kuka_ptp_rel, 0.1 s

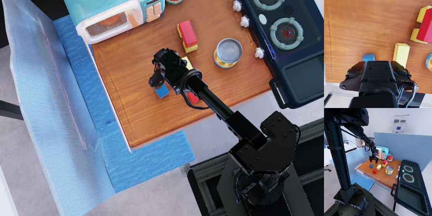R joints 20 14 16 0 58 8, 311 116 74, -1 0 -100, 19 -98 0, 50. Camera 149 188 956, 11 -4 -99, -34 -94 0

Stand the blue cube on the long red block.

PTP_REL {A1 0.94, A2 0.21, A3 0.75, A4 -0.45, A5 -0.87, A6 0.88}
GRIP(51.2)
